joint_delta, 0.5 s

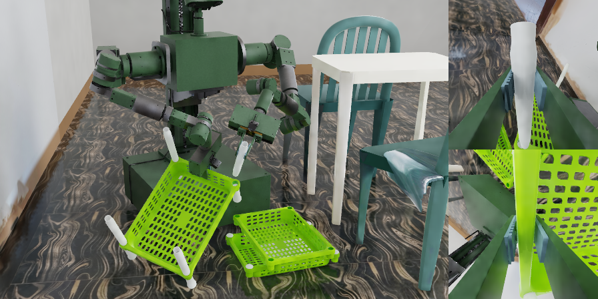R joints -1 72 -21 -77 127 74 13, 377 -158 400, -46 23 -86, 46 -76 -46, 20. L joints -135 -105 144 -88 -20 70 -36, 594 -138 546, 47 -66 -59, -63 -72 31, 22. Camera 1907 -905 1111, -83 44 -34, 47 88 0

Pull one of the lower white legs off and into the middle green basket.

R500500500500500500501480 L473516480476470553493478
